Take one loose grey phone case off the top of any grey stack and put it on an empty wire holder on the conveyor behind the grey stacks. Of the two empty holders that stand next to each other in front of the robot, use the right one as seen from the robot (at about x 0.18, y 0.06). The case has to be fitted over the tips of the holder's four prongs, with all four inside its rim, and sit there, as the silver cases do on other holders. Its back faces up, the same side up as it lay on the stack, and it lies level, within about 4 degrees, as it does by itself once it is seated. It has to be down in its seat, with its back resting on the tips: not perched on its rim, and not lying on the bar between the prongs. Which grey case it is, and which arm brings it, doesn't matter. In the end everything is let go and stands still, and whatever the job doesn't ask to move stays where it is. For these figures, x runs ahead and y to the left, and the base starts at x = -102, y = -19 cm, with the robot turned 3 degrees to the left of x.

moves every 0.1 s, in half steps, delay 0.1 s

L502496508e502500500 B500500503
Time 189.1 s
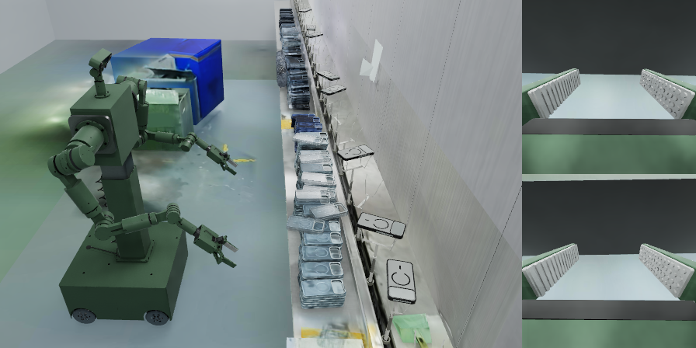C532 R472830595575566497496500400087e332785591 L462843800575566496498497400087e321788811 E500528

L513482530506498500500e510498504
L525462557512494498500e522498507
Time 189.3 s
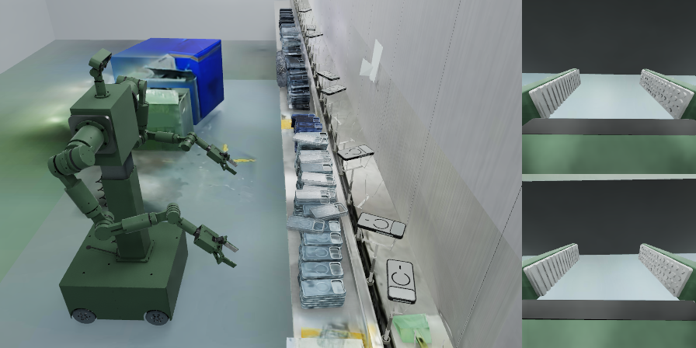C532 R472830595575566498496500400086e332785591 L462842803575566498499499400087e322788812 E500528

L534440585514492498500e532496509
L537422611518488500500e542494513
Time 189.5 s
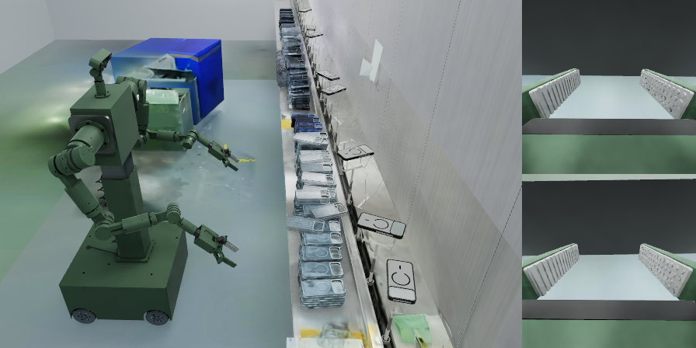C532 R472830595575566498496500400086e333785591 L465836812575566504502504400087e325787813 E500528

L537402629520486498500e552490517
L531384643522484497500e556488519
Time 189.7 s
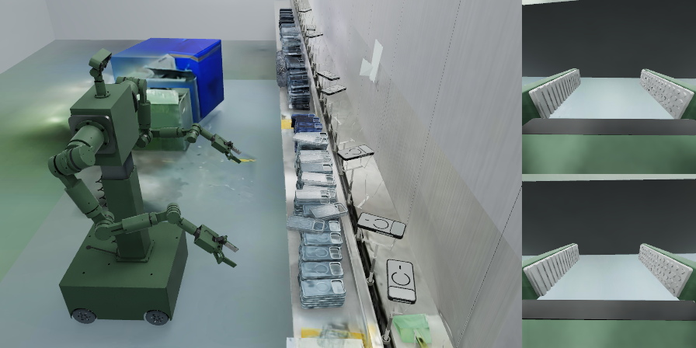C532 R472830595575566498496500400086e333785591 L469827826575565513507512401087e330786814 E500528

L518370656522480499500e565482520
L504356660520478500500e571478520
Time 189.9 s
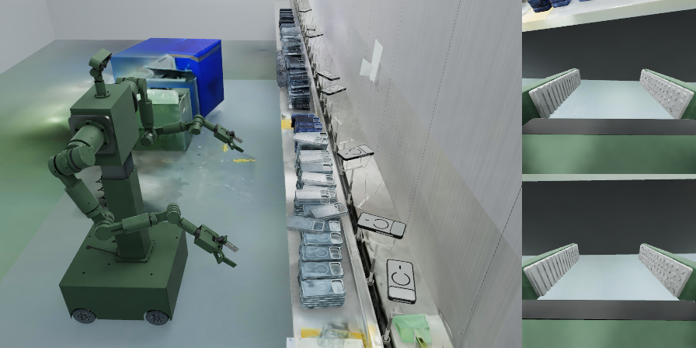C532 R472830595575566498497500400086e333785592 L471814843573564524514520403087e337785816 E500528

L486346658518478500500e573472522
L464344651514476502500e575468524
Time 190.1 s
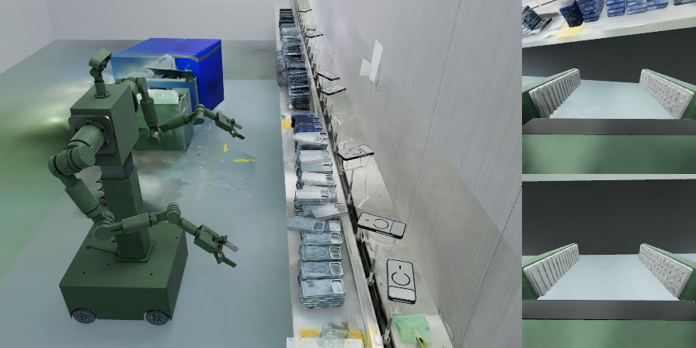C532 R472830595575566498497500400086e333785592 L469798860570562535522527406087e345782819 E500528

L443346639510476502500e577462524
L425352626506476500500e575456522
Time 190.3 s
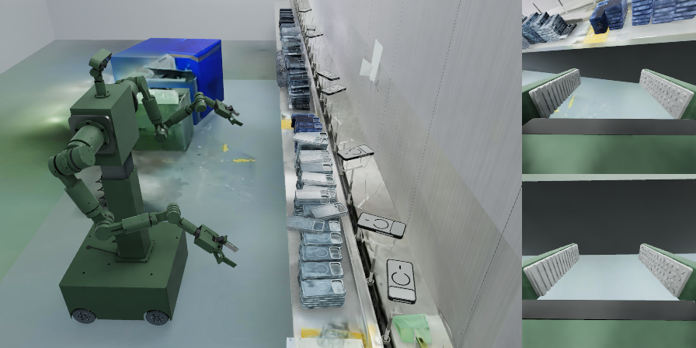C532 R472830595575566498497500400086e333785592 L462782876566562543530532410087e352778821 E500528

L409366608500478500500e573452522
L398380586494480500500e571446524
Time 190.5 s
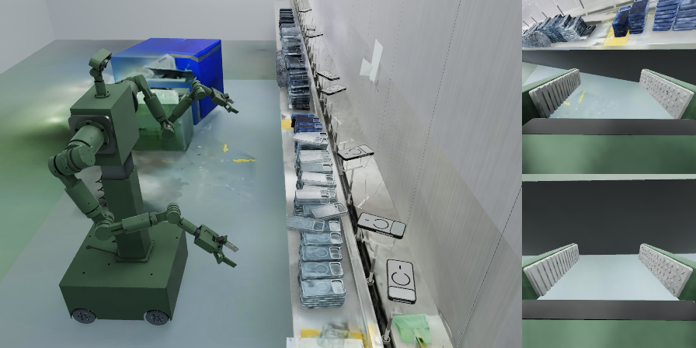C532 R472830595575566498497500400086e333785592 L452768888561562549537532413087e360773824 E500528

L392396565490482498500e567442524
L391414543488486496500e559442521
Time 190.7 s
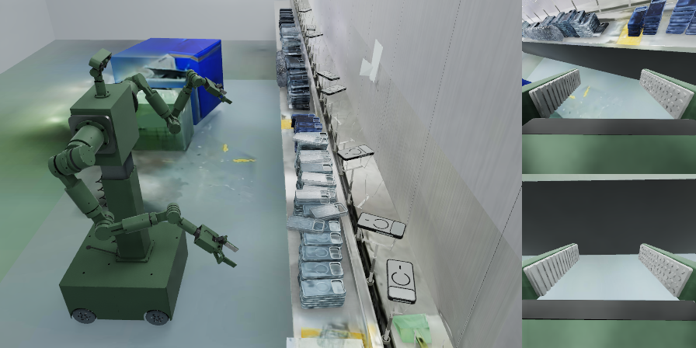C532 R472830595575566498497500400086e333785592 L440757895557564550543529414087e367767826 E500528

L395432523486490496500e552442519
L402448504484492494500e548442519
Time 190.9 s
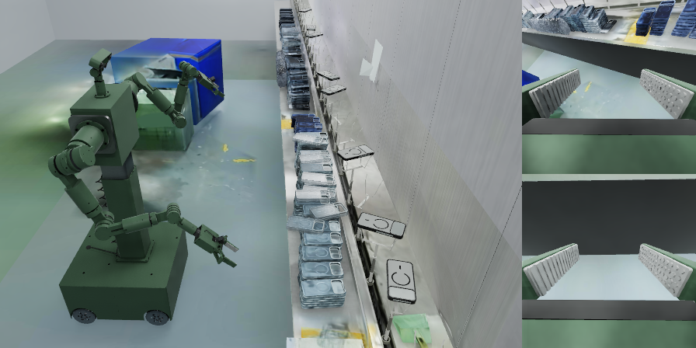C532 R472830595575566498497500400086e333785592 L425749897556567548547523415087e374759829 E500528

L414460490484496492500e542444517
L425470480484498490500e536446515
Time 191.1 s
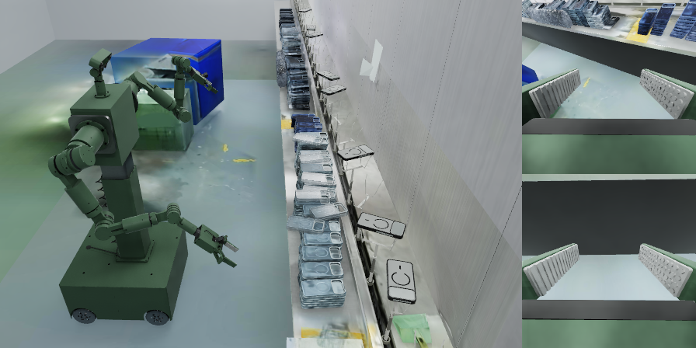C532 R472830595575566498497500400086e333785592 L418747896557569546548518414087e377755830 E500528

L437478473484500490500e530448513
L449486469486502490500e526452513
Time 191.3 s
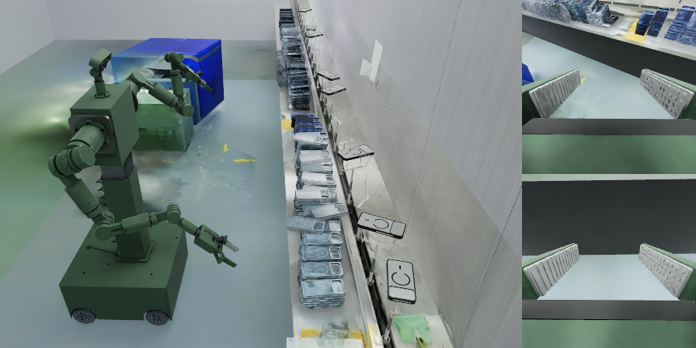C532 R472830595575566498497500400086e333785592 L410744892559570540548509413087e381749832 E500528

L461488469488504490500e520460512
L471492473490504492500e514466510
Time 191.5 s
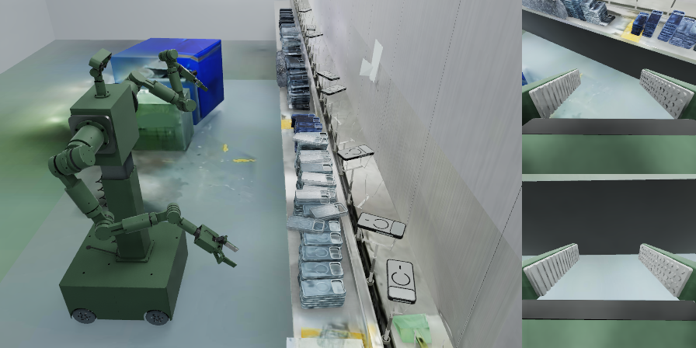C532 R472830595575566498497500400086e333785592 L406744889562570537547505412087e383746833 E500528

L482494480492502494500e510476508
L492496488496502496500e506486504
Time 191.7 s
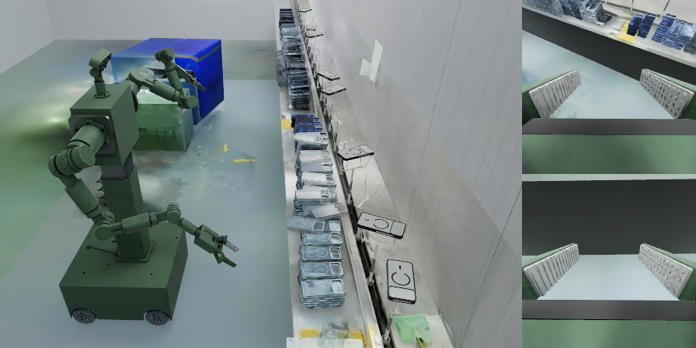C532 R472830595575566498497500400086e333785592 L404743887563570534546501411087e384743834 E500528

L498496496e502494500
hold
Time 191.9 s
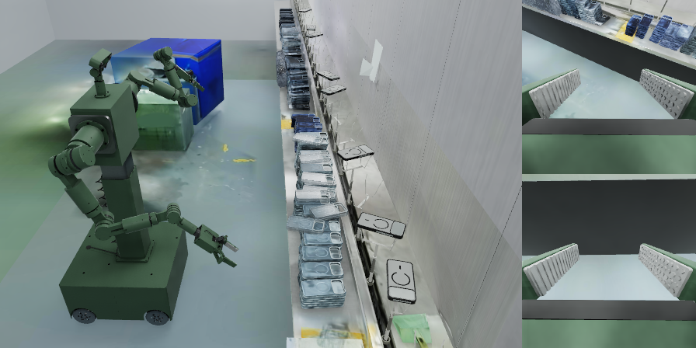C532 R472830595575566498497500400086e333785592 L404743887564569533546500411087e384742834 E500528

hold
hold
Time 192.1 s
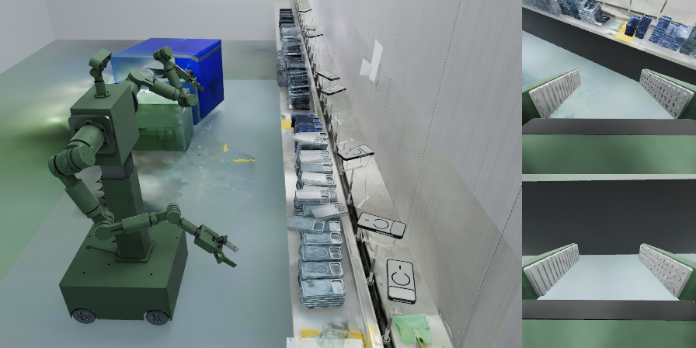C532 R472830595575566498497500400086e333785591 L404743887564569533546500411087e384742834 E500528

hold
B505500494
B510500489
B515500485
B519500483
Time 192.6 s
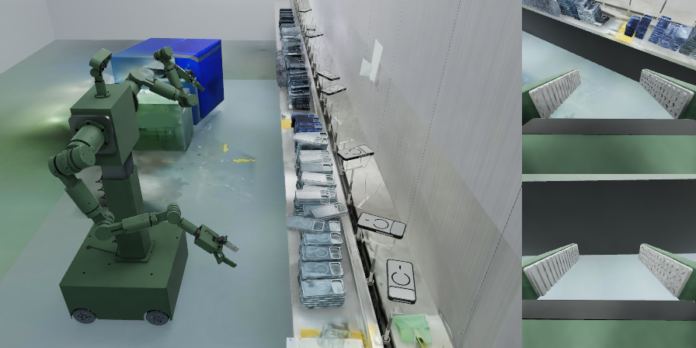C532 R472830594575566497496500400086e333785591 L407743886564569533545500411087e387742833 E500528

B520500481
B520500481
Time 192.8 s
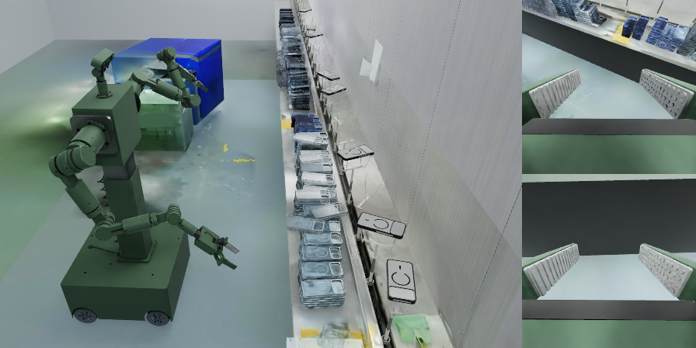C532 R473830591575566496494500400086e333785591 L413743884565569532543500410087e392742832 E500528

B520500481
B520500481
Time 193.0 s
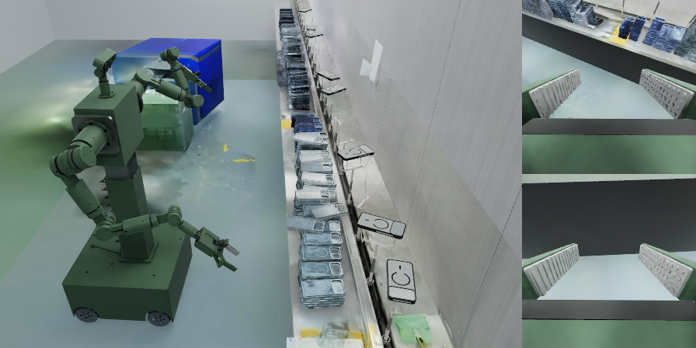C532 R473830588575566494492500400086e334785590 L419743882566569530542500409087e396742830 E500528

B520499480
B520499480
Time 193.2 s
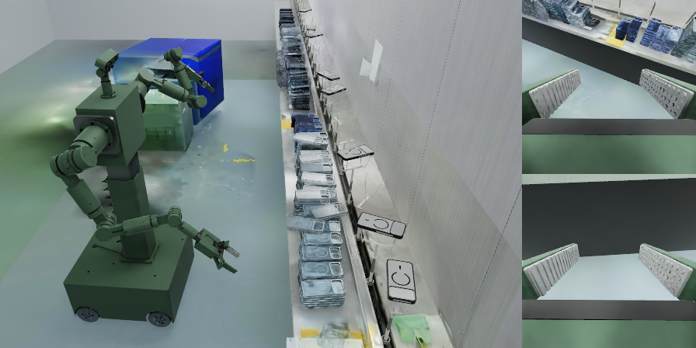C532 R474830585574566493490500400086e334785590 L424743880566569529540500408087e401742828 E500528

B520499480
B520499480
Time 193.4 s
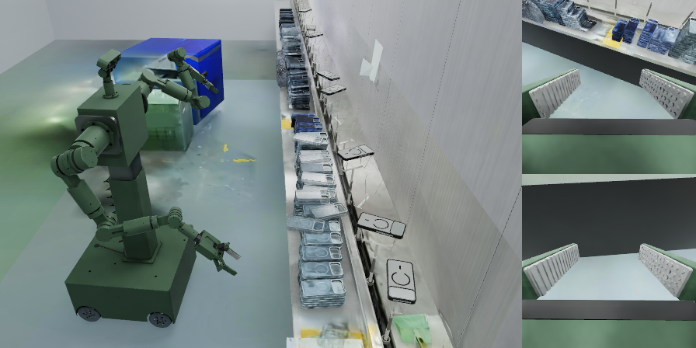C532 R474830581574566492488500401086e335785589 L430743877567569528538500408087e406742826 E500528

B520499481
B520499481
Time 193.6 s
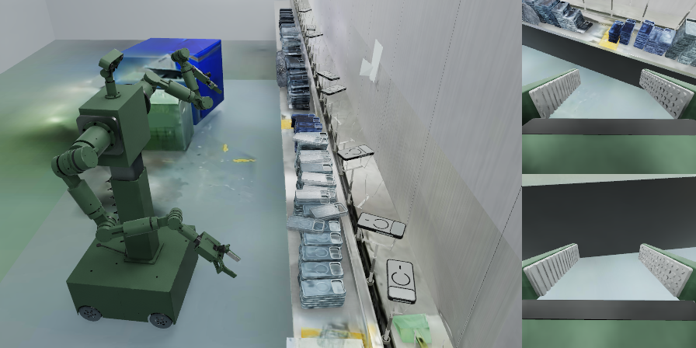C532 R474830578574566490486500401086e335785588 L436743875567569527536500407087e411742824 E500528

B520499481
B520499481
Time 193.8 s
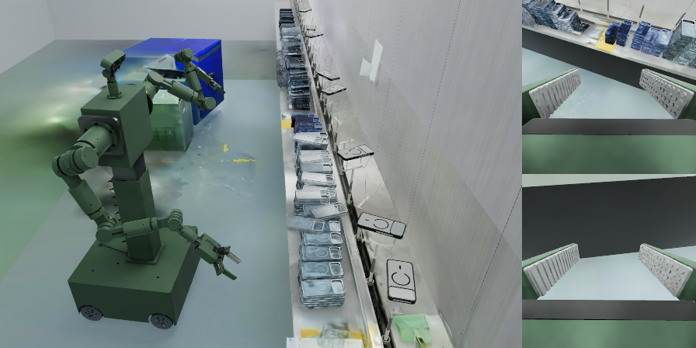C532 R475830575574566489485500401086e336785588 L442743872568569525535500406087e416742822 E500528

B520499481
B520500480
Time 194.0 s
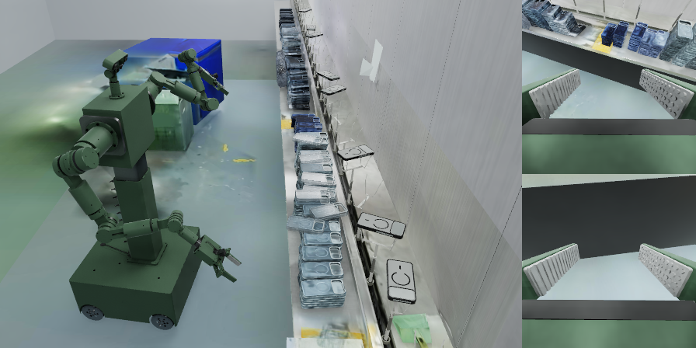C532 R475830571574566487483500401086e336785587 L447743870568569524533500406087e420742820 E500528

B520500480
B520500480
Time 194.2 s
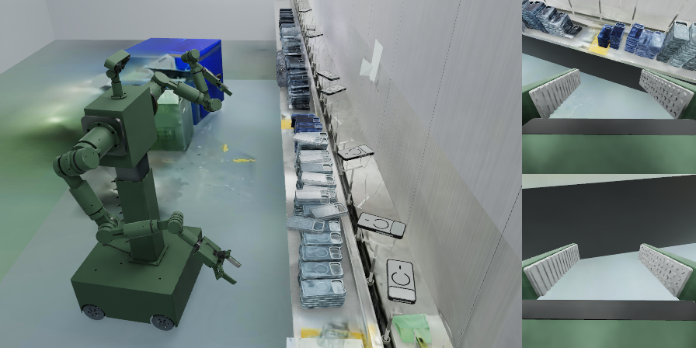C532 R475830568573566486481500402086e336785586 L453743867569569523531500405087e425742818 E500528

B520499481
B520499481
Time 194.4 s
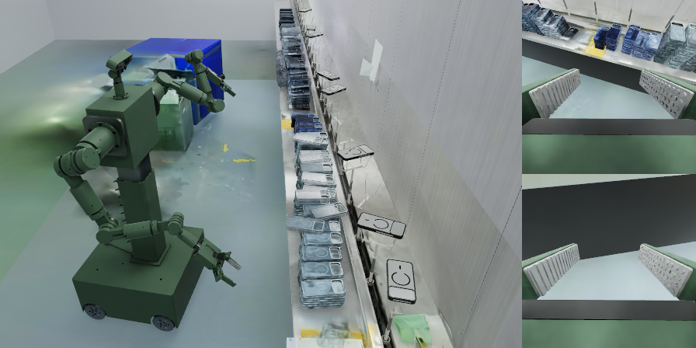C532 R475830565573566485479500402086e337785586 L458743864569569522530500404087e430742816 E500528

B520499481
B520499481
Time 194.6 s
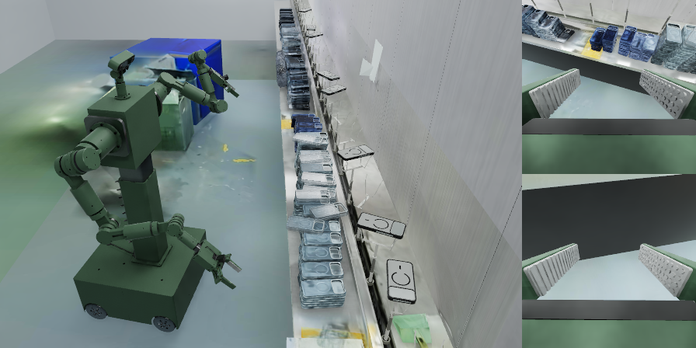C532 R475830562573566483477500403086e337785585 L464743861569569520528500404087e434742813 E500528

B520499480
B520499480
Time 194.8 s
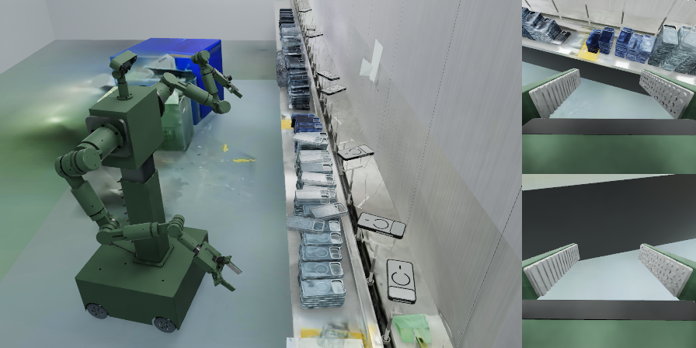C532 R475830559573566482476500403086e338785584 L469743858570569519526500403087e439742811 E500528

B520500480
B521500481
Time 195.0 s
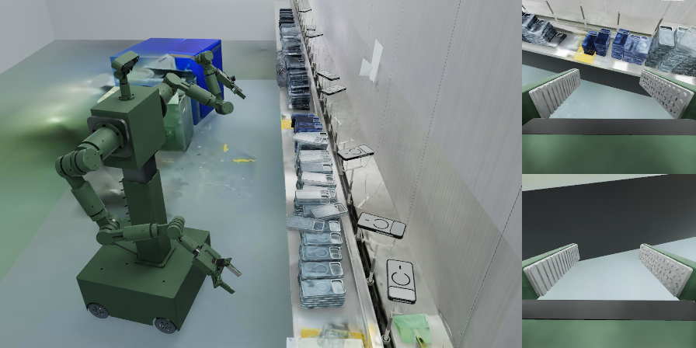C532 R474830555572566481474500403086e338785584 L475743855570569518524500403087e443742808 E500528

B521500481
B521500481
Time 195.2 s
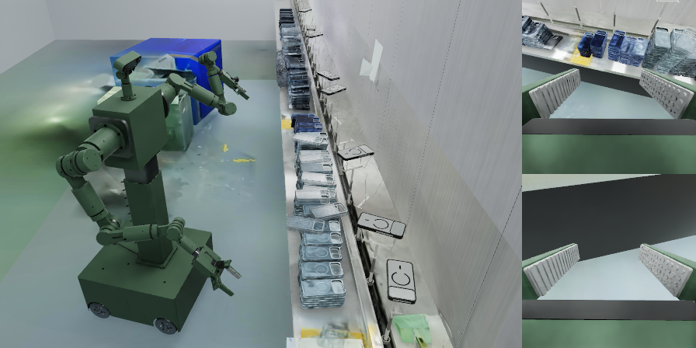C532 R474830552572566479472500404086e338785583 L480743852570569517522500403087e448742805 E500528

B520499481
B520499481
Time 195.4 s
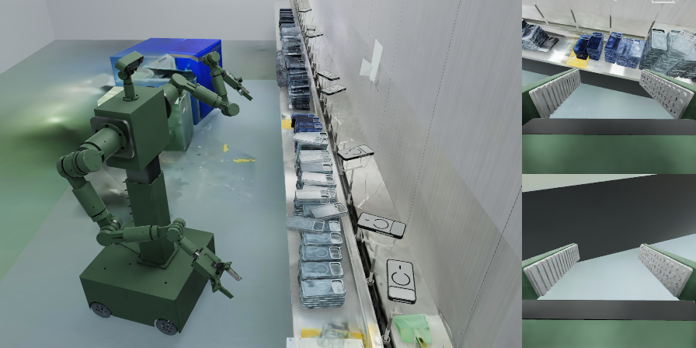C532 R474830549571566478470500404086e339785582 L485743848571569515521500402087e452742803 E500528

B520499480
B520499480
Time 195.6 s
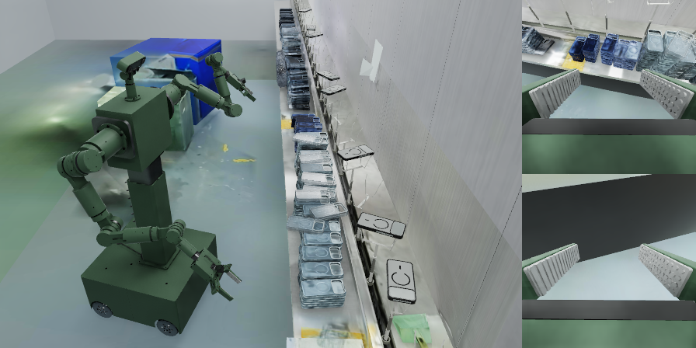C532 R474830546571566477469500405086e339785582 L490743845571569514519500402087e457742800 E500528

B520500480
B520500481
